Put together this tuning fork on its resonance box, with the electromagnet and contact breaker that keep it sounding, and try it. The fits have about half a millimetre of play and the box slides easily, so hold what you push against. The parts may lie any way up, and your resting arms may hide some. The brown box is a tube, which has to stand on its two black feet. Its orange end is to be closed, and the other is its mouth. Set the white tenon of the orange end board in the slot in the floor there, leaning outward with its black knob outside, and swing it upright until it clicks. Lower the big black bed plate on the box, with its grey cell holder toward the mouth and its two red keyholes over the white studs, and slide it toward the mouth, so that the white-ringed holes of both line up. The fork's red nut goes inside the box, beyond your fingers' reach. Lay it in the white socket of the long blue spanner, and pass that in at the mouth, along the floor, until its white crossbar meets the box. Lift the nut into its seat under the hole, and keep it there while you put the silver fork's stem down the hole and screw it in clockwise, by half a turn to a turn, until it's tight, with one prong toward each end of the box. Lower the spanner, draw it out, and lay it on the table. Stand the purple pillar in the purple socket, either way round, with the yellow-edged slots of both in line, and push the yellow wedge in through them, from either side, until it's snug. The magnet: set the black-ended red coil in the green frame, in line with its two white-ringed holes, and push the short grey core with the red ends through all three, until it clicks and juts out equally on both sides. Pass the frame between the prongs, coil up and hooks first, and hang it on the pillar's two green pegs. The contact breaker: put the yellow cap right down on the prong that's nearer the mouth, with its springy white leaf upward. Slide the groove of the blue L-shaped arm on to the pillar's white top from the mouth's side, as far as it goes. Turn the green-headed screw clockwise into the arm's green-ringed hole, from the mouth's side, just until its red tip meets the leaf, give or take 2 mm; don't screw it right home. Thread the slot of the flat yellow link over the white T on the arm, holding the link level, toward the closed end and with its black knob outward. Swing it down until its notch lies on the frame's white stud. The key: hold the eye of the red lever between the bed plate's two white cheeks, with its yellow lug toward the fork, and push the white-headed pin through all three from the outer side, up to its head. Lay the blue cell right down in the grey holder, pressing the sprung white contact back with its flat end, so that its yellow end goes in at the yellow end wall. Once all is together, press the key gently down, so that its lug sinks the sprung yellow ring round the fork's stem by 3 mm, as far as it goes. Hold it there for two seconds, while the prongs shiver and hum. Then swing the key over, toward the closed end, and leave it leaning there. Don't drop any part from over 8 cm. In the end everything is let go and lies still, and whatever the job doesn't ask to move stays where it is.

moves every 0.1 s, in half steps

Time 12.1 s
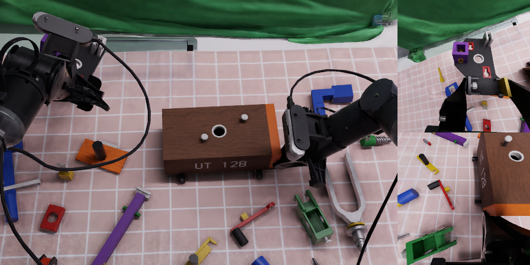C560 R534710352439579498495499600007 L445677374494583555592525471071

R496498498 L577494484481536491490
R496500498 L583490482481542489490
R496498498 L589490479483546487490
R496498500 L585492480485548487490
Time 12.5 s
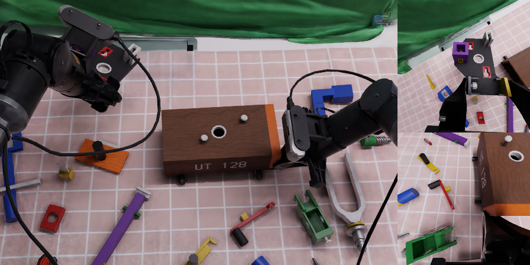C560 R534710352439579497494499600007 L456674372510588546585515450071

L581496480489548487490
L577500482491548487490
L575502482493550486490
L573506485495550486490
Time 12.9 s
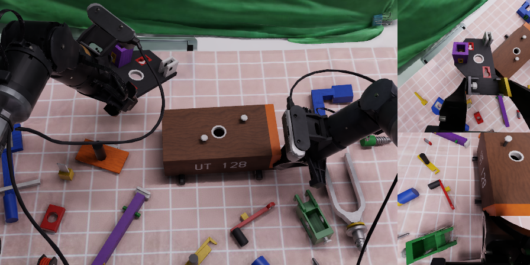C560 R534710352439579497494499600007 L467673369528589535571506429071

L571510485497550486490
L569516485499548484490
L567518483501548484490
L567522483503546482490
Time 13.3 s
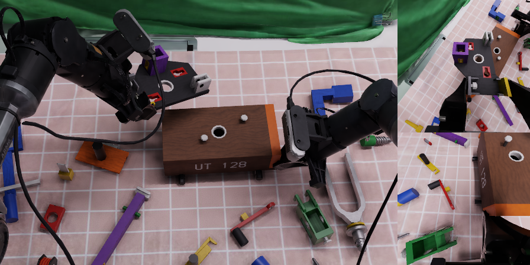C560 R534710352439579497494499600007 L477674366543587525550500413071

L565526485503546480490
L565532485504546478490
L567540483504544478490
L561542484506540477490
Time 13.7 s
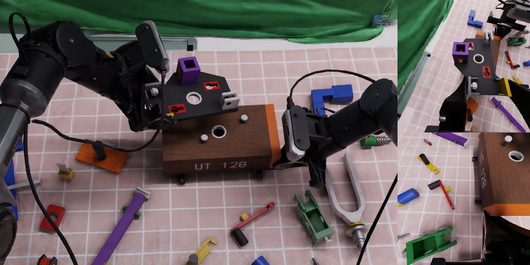C560 R534710352439579497494499600007 L486678363558580515527499404071

L553544484505532480490
L543540489505524482490
L534532494505516486490
L530528496505512488490
